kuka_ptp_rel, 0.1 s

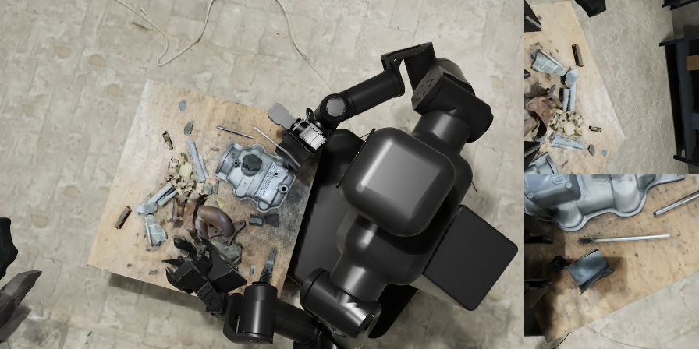R joints -5 -36 52 -117 -116 22 -89, 236 -91 71, 1 0 -100, -20 -98 0, 36. L joints 27 14 28 -153 -3 74 -44, 356 341 273, 78 -19 -59, -25 -97 -2, 105. Camera 224 165 1472, 5 -9 -100, -86 -52 0

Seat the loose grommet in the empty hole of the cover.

R: PTP_REL {A1 0.97, A2 0.52, A3 0.04, A4 1.36, A5 1.25, A6 -1.35, A7 1.47}
